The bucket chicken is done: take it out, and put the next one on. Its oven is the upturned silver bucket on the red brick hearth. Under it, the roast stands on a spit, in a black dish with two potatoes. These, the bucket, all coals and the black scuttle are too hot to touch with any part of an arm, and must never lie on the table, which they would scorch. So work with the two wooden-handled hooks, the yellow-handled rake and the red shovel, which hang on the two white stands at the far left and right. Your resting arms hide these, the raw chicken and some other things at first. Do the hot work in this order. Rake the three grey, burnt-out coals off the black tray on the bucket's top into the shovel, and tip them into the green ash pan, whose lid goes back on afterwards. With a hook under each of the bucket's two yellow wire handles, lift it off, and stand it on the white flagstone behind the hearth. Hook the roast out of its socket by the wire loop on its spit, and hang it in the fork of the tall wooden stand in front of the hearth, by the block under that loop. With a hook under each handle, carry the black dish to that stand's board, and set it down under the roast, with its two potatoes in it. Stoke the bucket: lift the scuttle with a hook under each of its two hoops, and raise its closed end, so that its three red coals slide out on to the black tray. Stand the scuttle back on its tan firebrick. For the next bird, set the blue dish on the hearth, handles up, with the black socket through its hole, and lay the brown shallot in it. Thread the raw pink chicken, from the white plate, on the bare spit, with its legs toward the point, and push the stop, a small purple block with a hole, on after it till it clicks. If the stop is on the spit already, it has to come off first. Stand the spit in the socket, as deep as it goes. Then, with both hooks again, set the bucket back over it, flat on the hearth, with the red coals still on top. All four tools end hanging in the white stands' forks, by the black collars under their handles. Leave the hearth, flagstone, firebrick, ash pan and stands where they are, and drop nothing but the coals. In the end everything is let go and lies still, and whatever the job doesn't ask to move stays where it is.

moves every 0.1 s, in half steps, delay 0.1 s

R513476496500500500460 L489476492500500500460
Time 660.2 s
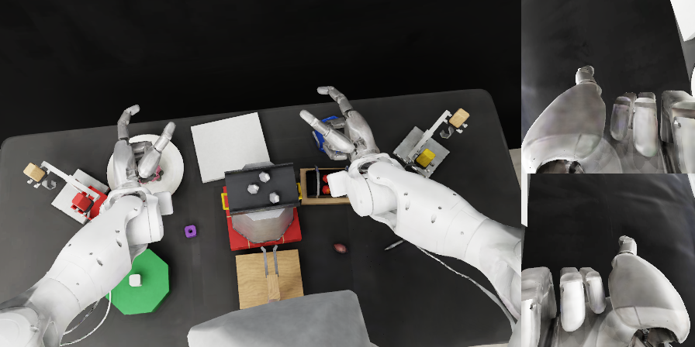C571 R528724356411498545465443426094e610678264 L451729351561507579426540554095e413679238

R528450493500500500460 L478450484500500500460
R538440494500502500477 L469440482500500500477
R536440492 L469440482
R523466496 L479466490
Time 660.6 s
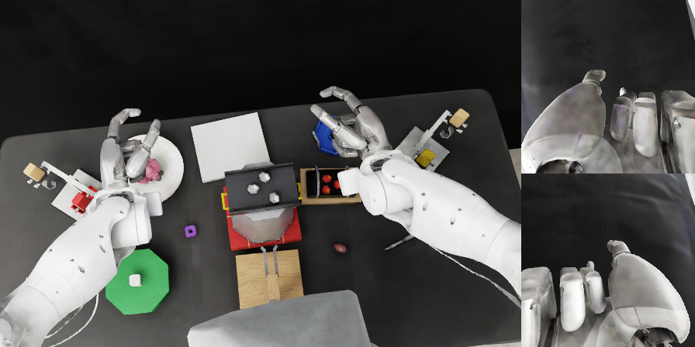C571 R533714354410498544465442426049e615675262 L447719348562506578427541555050e409675235

R510492502 L492490499
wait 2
L504502499e500502500
L511502494502504500500e501508496
L522502488504508499500e500516490
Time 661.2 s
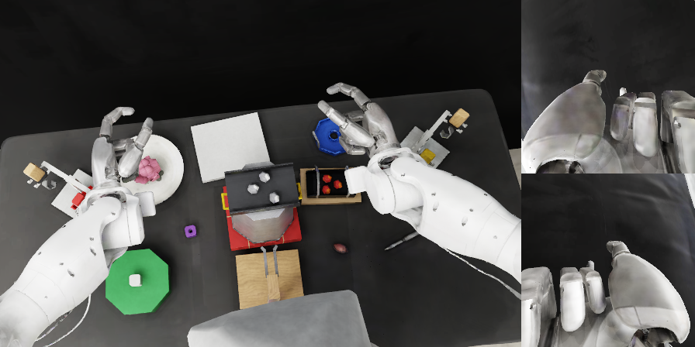C571 R535711354411498545464443426048e618672261 L446717347562506578427540555048e406673232

L532504481505512497500e498522486
L539504474507516497500e498526479
L540502468507518497500e497530473
L541500463509520497500e498534467
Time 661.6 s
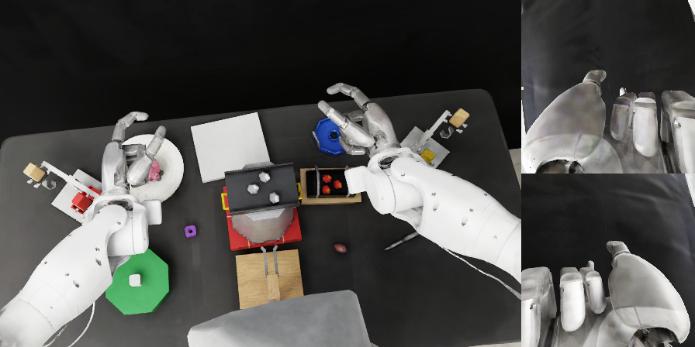C571 R535711354411498545464443426048e618672261 L454716342571501570435538565048e406678228

L540500456510522500500e499536461
L537500450512522502500e497536457
L532500445511522506500e498536451
L527502440512522510500e497534447
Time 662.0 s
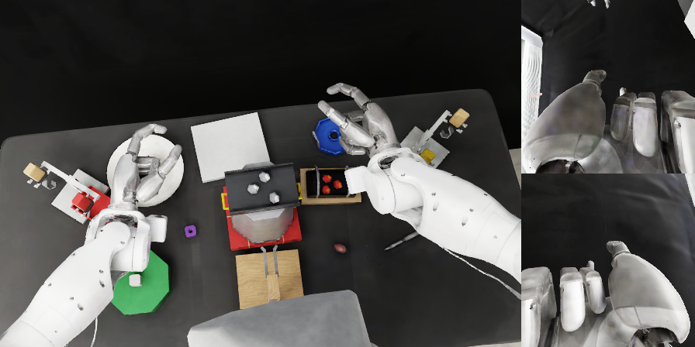C571 R535711354411498545464443426048e618672261 L462715332582497557446530579048e406685219

L519506436512522512500e498530443
L514508433511522516500e499526439
L507514428510520522500e497520435
L499522427507520528500e498514433
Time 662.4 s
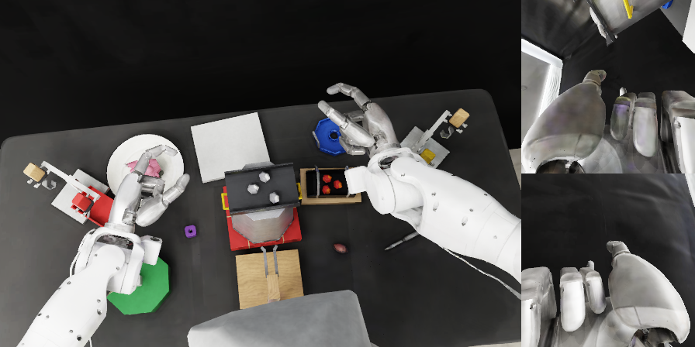C571 R535711354411498545464443426048e618672261 L465716318590503543457516589048e405691206

L493530426507520532500e497508435
L487536427504518535500e497502437
L480542427501518539500e497496437
L474548428499518542500e497490438
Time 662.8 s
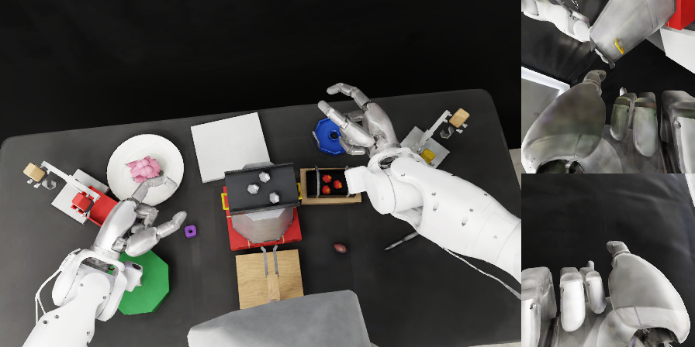C571 R535711354411498545464443426048e618672261 L462723303591526530468502595048e404691193

L470550430496516544500e496486442
L463552433494514546500e495482446
L458552436492514545500e496478453
L454548439490512543500e495478459
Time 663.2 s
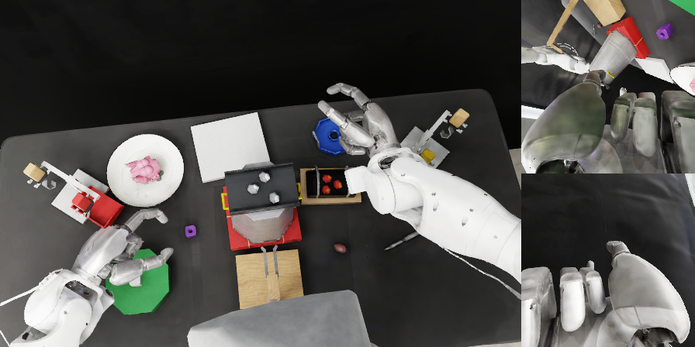C571 R535711354411498545464443426048e618672261 L456732291582553521478496597048e404689183

L453544443490512543500e496476463
L454538449491510539500e497478469
L455532458492508535500e496480475
L460526464491508529500e498482479
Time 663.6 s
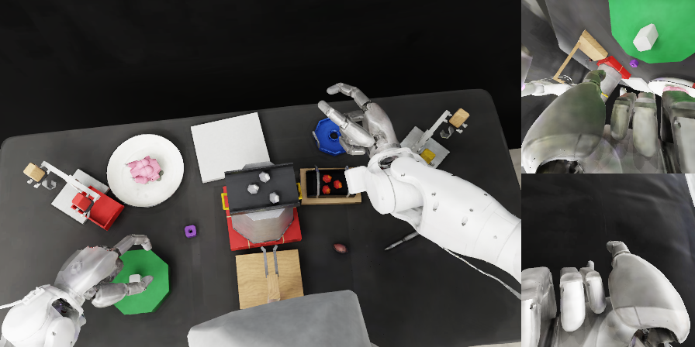C571 R535711354411498545464443426048e618672261 L445740279563577511487497599048e403684175

L466518472494506523500e498486486
L477512480495504517500e498488487
L488508488496502510500e499494494
L495504495e500498498
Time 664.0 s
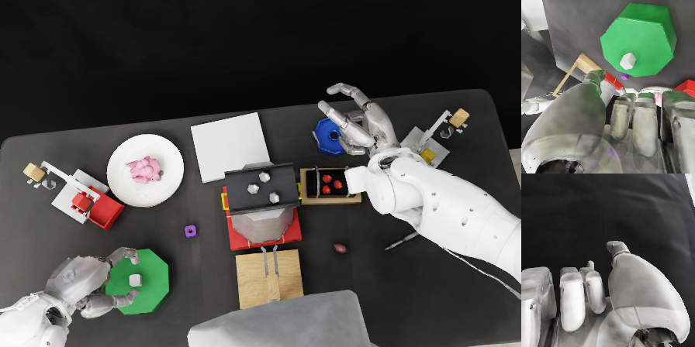C571 R535711354411498545464443426048e618672261 L439744274550586505491500600048e403682172

hold
hold
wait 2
R498500498e500502498
R493500493502498500500e501506496
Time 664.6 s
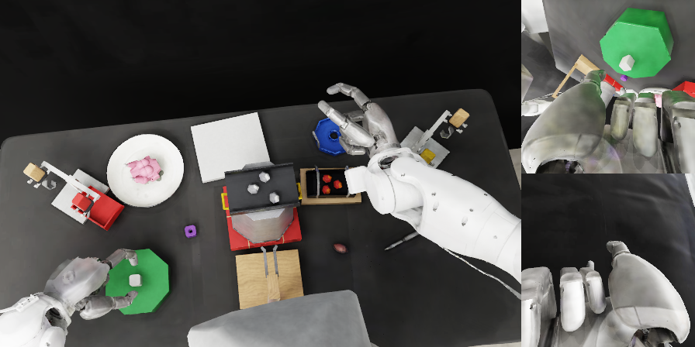C571 R535711354411498545465442426048e618673260 L438744274550587505491500600048e403681172

R488502488502494498500e501514492
R485502483502492498500e502522486
R484504477502492498500e503528482
R486506475502494498500e504532476
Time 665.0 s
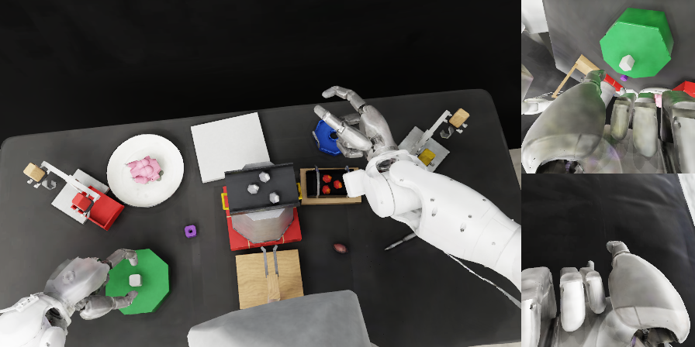C571 R533711352409498541467444424048e618676258 L438744274550587505491500600048e403681172

R490508474505494497500e505536472
R497508473505494495500e506538465
R508510475505496493500e507540459
R520512477508500489500e508538453
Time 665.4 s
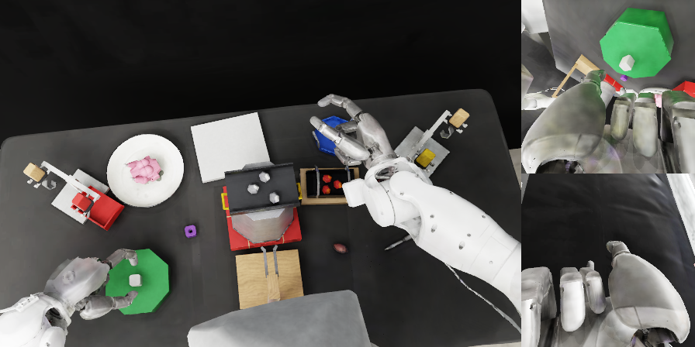C571 R531712347407499537469448420048e619683252 L438744274550587505491500600048e403681172

R532516479507504485500e509536449
R546520484507506481500e510532445
R559522486508508479500e510528441
R571524486506512477500e513524437
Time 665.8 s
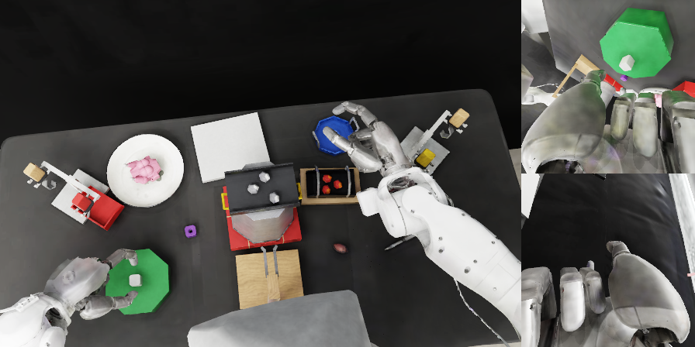C571 R540714343409508540461458418048e621690241 L438744274550587505491500600048e403681172

R584526486505514472500e513520435
R592528488504516468500e513514435
R598528487504518466500e513508439
R602524485504518466500e512504441
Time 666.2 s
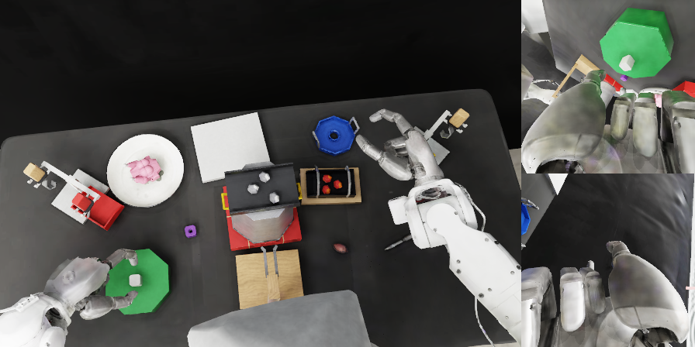C571 R558719341417525551444472422048e624694228 L438744274550587505491500600048e403681172

R602520483502518468500e512500443
R600518483502518468500e511496449
R592514484501516470500e510494455
R580508484499514473500e507492463
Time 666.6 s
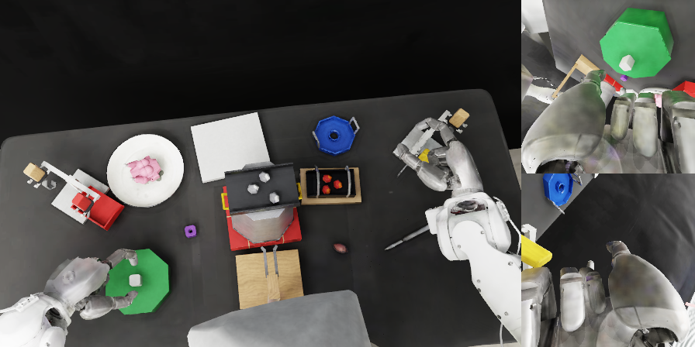C571 R580722338433542561429490430048e626694217 L438744274550587505491500600048e403681172

R566506485500512478500e506494468
R549504488501508484500e504494478
R528502493499506492500e502496488
R511500498e501498496
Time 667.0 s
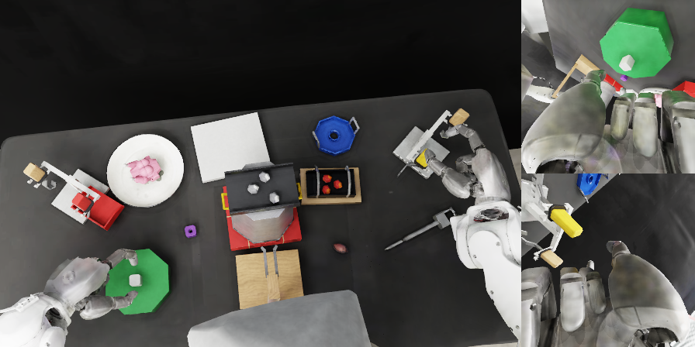C571 R592723336444550566423500436048e627692211 L438744274550587505491500600048e403681172

hold
hold
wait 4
L500510502
L498520502
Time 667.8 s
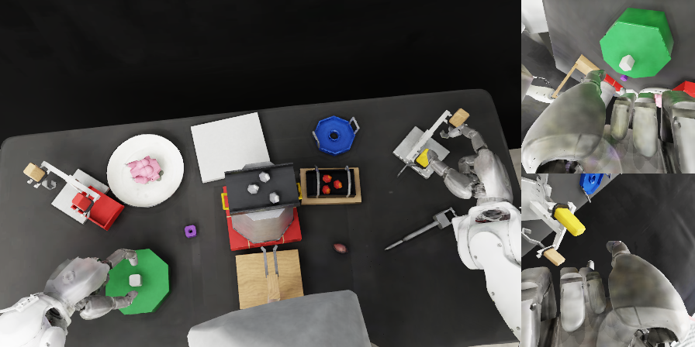C571 R593723336445551566423500436048e627692211 L438745274550587504491500600048e403682172

L498522502
L497524504
L497524504
L500522502
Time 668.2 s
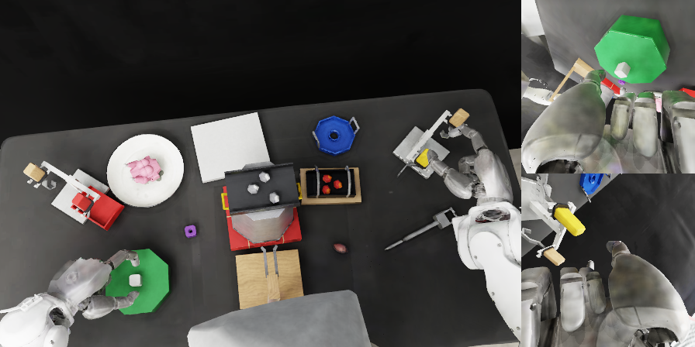C571 R593723336445551566423500436048e627692211 L438750274550587504491500600048e404684173

L500522500
L500522502
L500520502
L500518500
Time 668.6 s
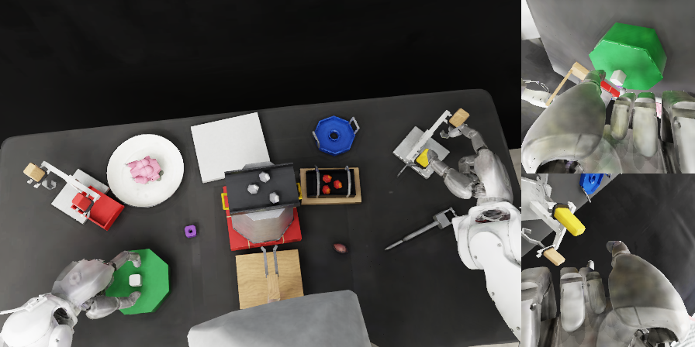C571 R593723336445551566423500436048e627692211 L438754274550587504491500600048e405687174

L500512500
L502504500500500500461
L500502500500500500461
L500502500500500500487
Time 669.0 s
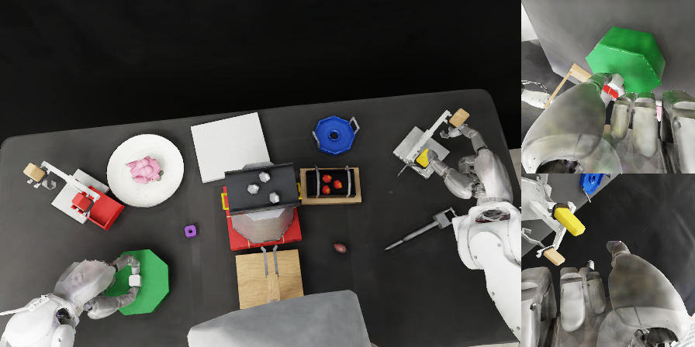C571 R593723336445551566423500436048e627692211 L438756275550587505491500600020e405688175

L500502500500500500492
L500502500500500500492
L500500498498500500492
L500466498
L500432500
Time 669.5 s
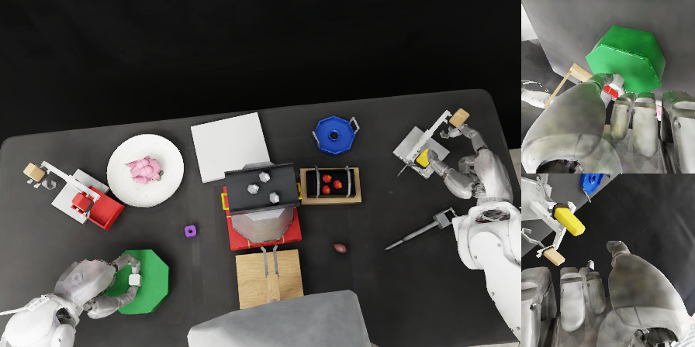C571 R593723336445551566423500436048e627692211 L438755274550586504491500600018e405687175

L500452502
L500490498
hold
hold
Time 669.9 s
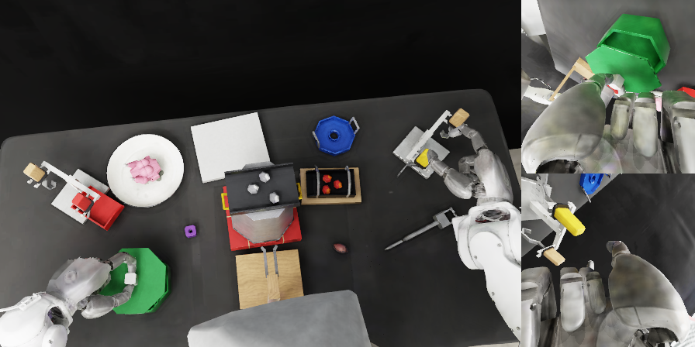C571 R593723336445551566423500436048e627692211 L438748274550587504491501600018e404684173

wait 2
L476500510504496501490e507510497
L413508521508482503490e524534488
L351522518508466503490e546558480
L329538490502456498490e559568478
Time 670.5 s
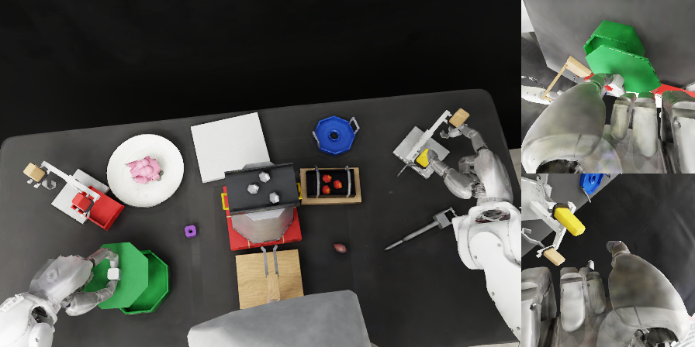C571 R593723336445551566423500436048e627692211 L420750277547587514478496598018e408689171

L352548462497456493490e560562482
L410540460497470491490e543540489
L469518480499490496490e517516497
L494504497
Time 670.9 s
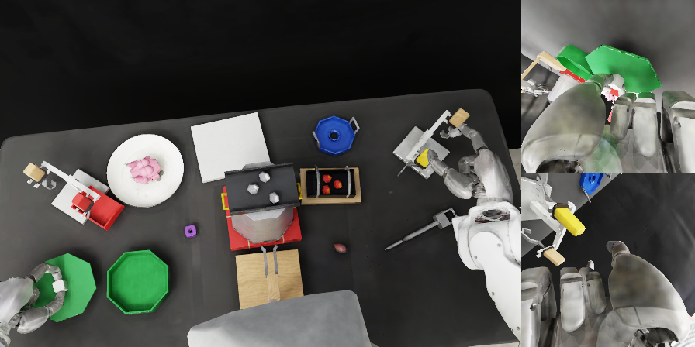C571 R593723336445551566423500436048e627692211 L399757271546586523458499591018e416698168

hold
hold
hold
L502508500
L502516500
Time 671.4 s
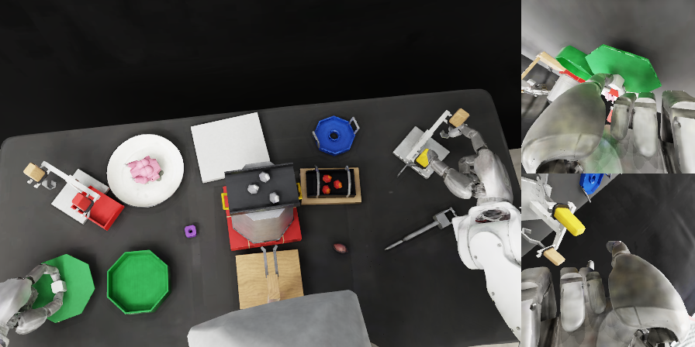C571 R593723336445551566423500436048e627692211 L399758271546586522458499591018e416698169

L502520500
L500520500e483486503
L500518500e479482504
L496518499
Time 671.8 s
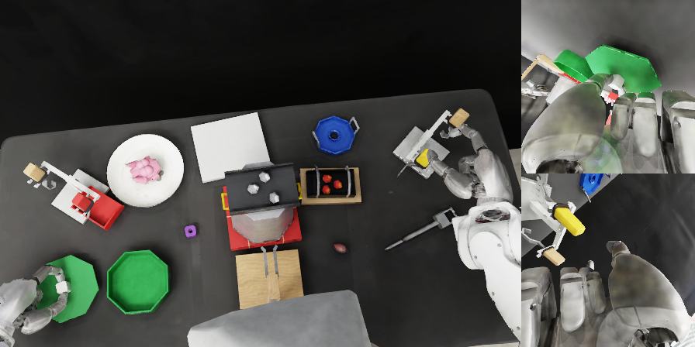C571 R593723336445551566423500436048e627692211 L399762271546586522458499591018e415698170

L500518500
L500514502
L500508502500500500531e491492503
L500502500500500500531e490488500
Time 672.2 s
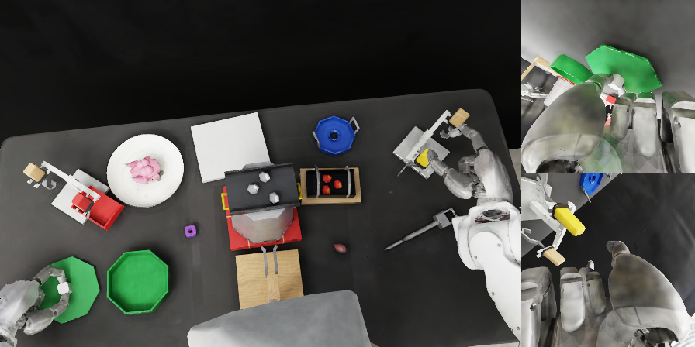C571 R593723336445551566423500436048e627692211 L399765271546586522458499591020e414697171

L498500498500500502522
hold
hold
hold
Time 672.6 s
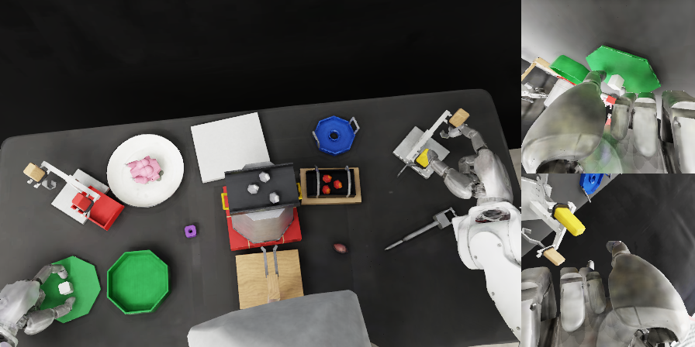C571 R593723336445551566423500436048e627692211 L399765271546586522458499591044e413696170

hold
L500466502
L500434500
L500424498
L500426498
L500424498e483462479
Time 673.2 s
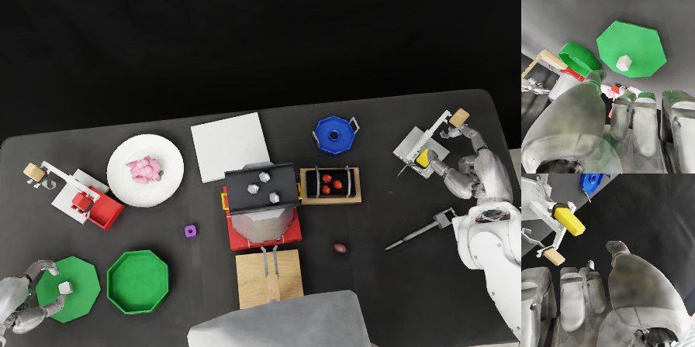C571 R593723336445551566423500436048e627692211 L399752271545586523458498591044e411691167

L502426498e485462479
L503460496
L500492498
hold
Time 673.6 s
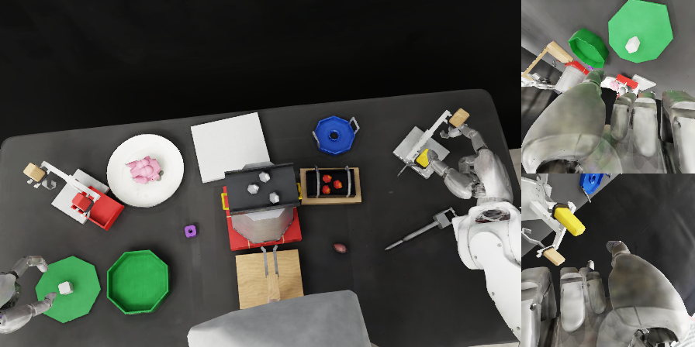C571 R593723336445551566423500436048e627692211 L399740271545586522458498591044e409686164

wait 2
L503500507502496498500e502504500
L505498527509488497500e507514505
L510492557519480495500e512526512
L514486580526472490500e515538521
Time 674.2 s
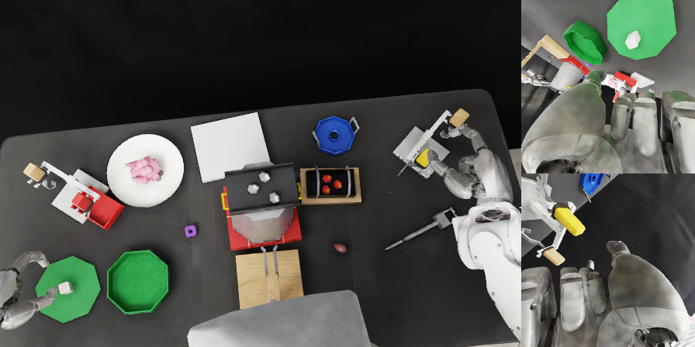C571 R593723336445551566423500436048e627692211 L399740276545585529453495588044e410688165

L518480593529464485500e519544530
L521474599530458479500e520548536
L525470598529456473500e523548543
L529468590526458470500e522544547
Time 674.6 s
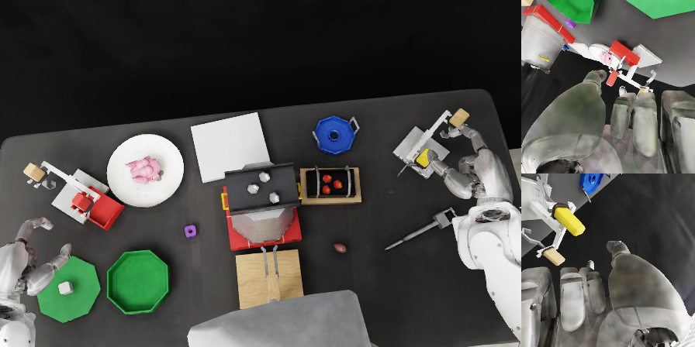C571 R593723336445551566423500436048e627692211 L404735298542567561426486565044e414698172

L531470579520462469500e520538546
L531474564513470470500e517530544
L526480547508478475500e514522535
L516488527505488485500e508514522
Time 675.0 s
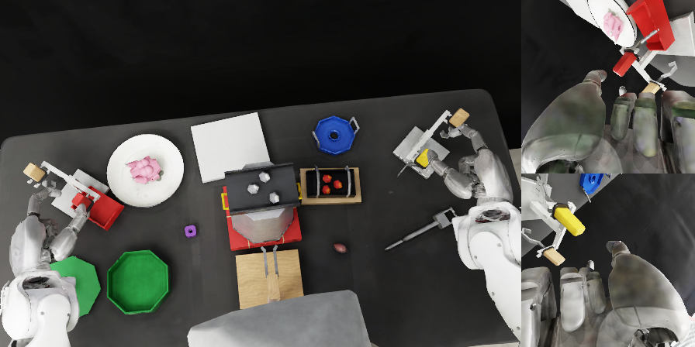C571 R593723336445551566423500436048e627692211 L410731310538553576412496547044e418704180

L506496511503496494500e503504509
hold
hold
hold
